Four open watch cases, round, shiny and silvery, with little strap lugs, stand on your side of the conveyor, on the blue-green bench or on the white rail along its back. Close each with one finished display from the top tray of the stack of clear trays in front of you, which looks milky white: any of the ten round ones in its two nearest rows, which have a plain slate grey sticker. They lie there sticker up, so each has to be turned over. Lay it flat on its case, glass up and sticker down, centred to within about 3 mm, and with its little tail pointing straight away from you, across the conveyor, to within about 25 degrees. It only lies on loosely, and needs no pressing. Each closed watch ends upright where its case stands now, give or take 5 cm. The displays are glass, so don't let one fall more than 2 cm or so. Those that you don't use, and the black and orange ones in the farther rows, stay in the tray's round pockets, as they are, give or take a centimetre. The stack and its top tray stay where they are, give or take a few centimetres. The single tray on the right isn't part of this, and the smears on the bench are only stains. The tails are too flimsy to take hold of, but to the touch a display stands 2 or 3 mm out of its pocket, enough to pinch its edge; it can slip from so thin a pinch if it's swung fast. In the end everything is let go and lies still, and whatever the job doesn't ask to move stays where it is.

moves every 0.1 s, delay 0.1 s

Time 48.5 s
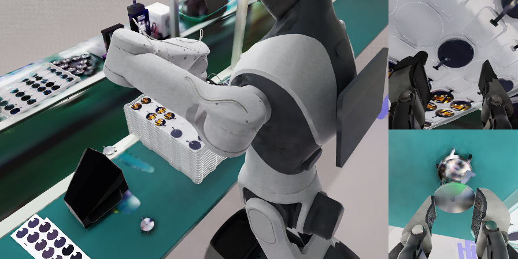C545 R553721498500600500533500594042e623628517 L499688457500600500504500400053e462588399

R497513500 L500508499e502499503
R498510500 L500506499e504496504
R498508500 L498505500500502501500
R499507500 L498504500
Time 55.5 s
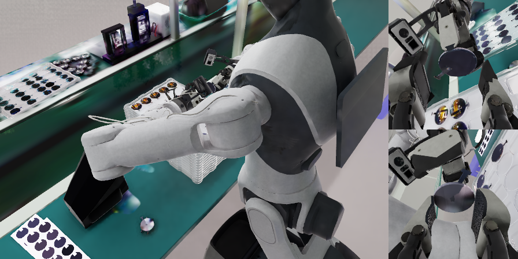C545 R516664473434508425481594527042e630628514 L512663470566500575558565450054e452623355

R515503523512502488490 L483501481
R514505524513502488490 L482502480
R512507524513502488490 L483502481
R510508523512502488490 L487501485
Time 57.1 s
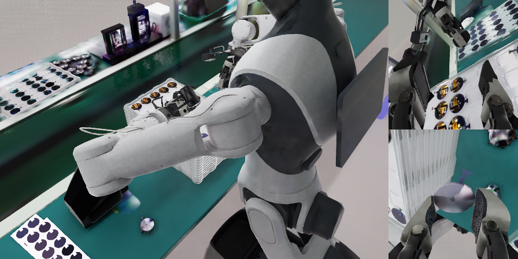C545 R528692508471591472545539580042e623624517 L503663459566500575557565449054e452620345

R495523507510501488490
R494524506510501487490
R493523505511501487490
R494512501506500493490
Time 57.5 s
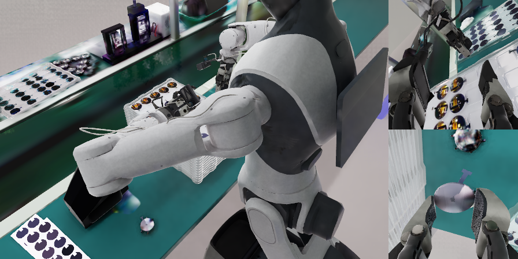C545 R527703512488599489554515583042e613628519 L503663459566500575557565449054e453620345

R494511499503499496490
R496515504504500496490
R496515502503500496490
R497512502503500496490e486496502
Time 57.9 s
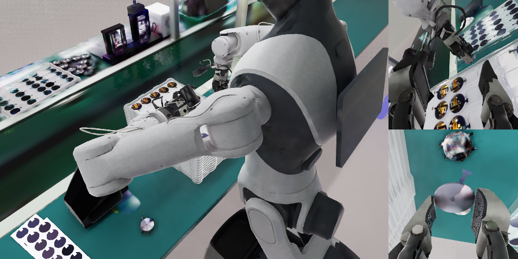C545 R526708513494600494554508584042e606629519 L503663459566500575557565449054e453620345

R497510501503500497490e487494503
R497506502502500498490
R498505501501500498490
R498505501502500498490
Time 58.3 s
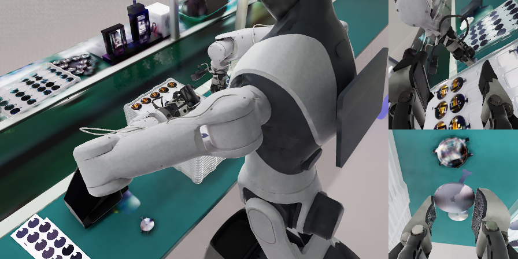C545 R525712514498600497554503584042e602629520 L503663459566500575557565449054e453620345

R498505501
R498505500501500499490
R498505501501501498490
R498503500e493495501
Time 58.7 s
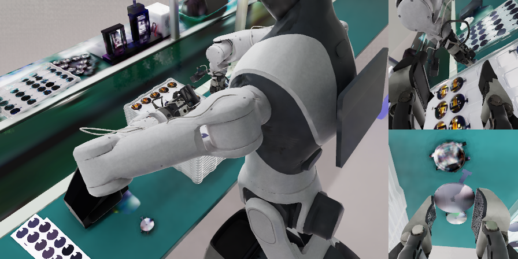C545 R525714514500600500555500584042e600629520 L503663459566500575557565449054e453620345

Re497494502
R499498501
hold
hold
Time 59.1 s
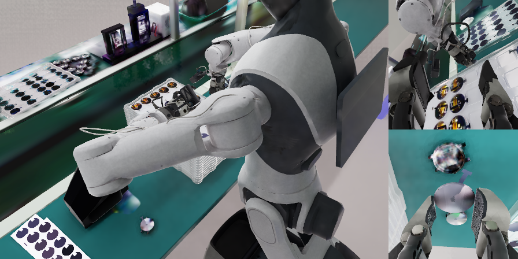C545 R524714514501600500555500583042e598629520 L503663459566500575557565449054e453620345

hold
R496511500
R494521500
R496521499
R497518499
R496515500
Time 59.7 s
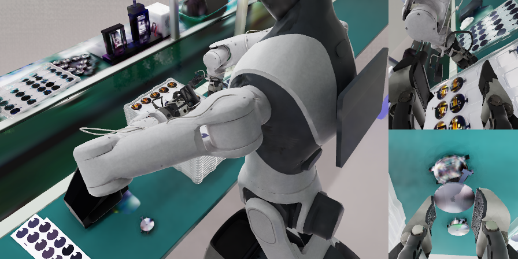C545 R522721515500600500555500583042e596632519 L503663459566500575557565449054e453620345

R497514499
R498510499
R499509499
R499508500
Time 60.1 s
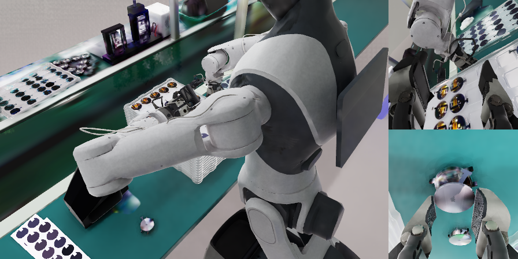C545 R521725515500600500555500583042e594634518 L503663459566500575557565449054e453620345

R499507499
R499507499
R499506499
R500505500
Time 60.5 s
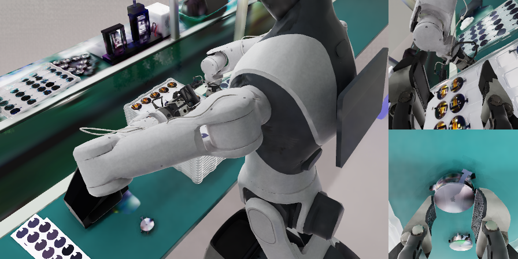C545 R520728515500600500555500583042e592635517 L503663459566500575557565449054e453620345

R500505500
R501504500
R501502499
hold
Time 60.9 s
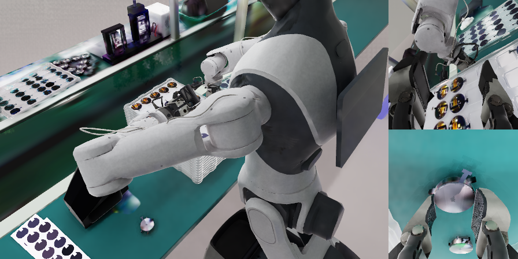C545 R520729515500600500555500583042e592635517 L503663459566500575557565449054e453620345

hold
R500501500500499500519
R500501500500499500519
R500494500500500500514
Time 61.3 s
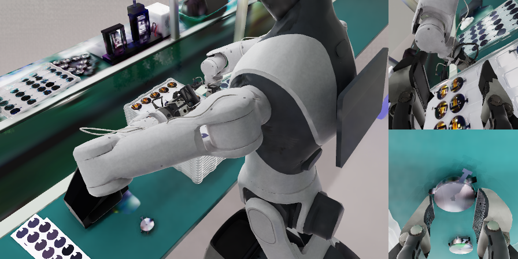C545 R520729515501600500555500584057e592635517 L503663459566500575557565449054e453620345

R500488500
R501474502
R503463504
R503459508
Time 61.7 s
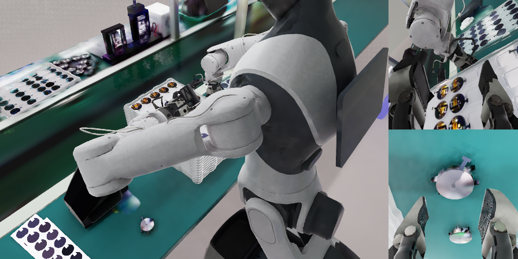C545 R521720515501600499555500584059e594631519 L503663459566500575557565449054e453620345

R504461509
R503469508
R503476506
R502488503
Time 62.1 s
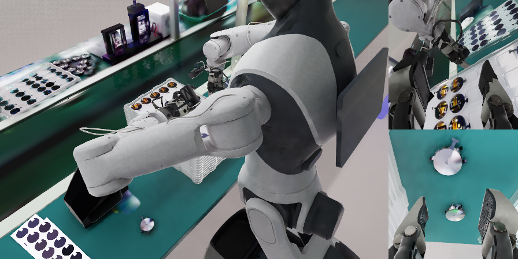C545 R523708517501600499555500584059e598626521 L503663459566500575557565449054e453620345

R500495502
hold
hold
hold
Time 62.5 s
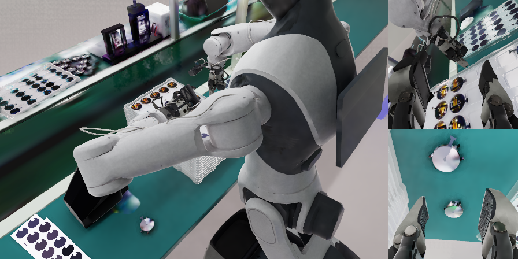C545 R523707518500600500555500584059e598625521 L503663459566500575557565449054e453620345

hold
hold
hold
hold
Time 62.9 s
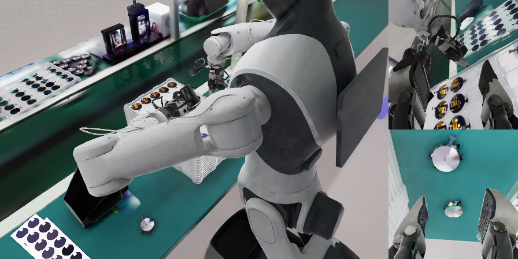C545 R523707518501600500555500584059e598625521 L503663459566500575557565449054e453620345

hold
hold
hold
hold
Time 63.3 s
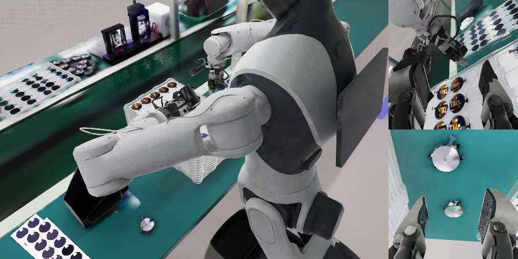C545 R523706518500600500555500584059e598625521 L503663459566500575557565449054e453620345

hold
hold
hold
hold
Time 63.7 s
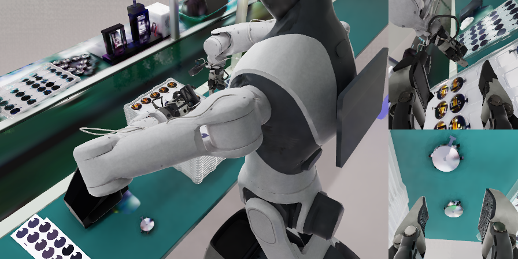C545 R523706518500600500555500584059e598625521 L503663459566500575557565449054e453620345

done
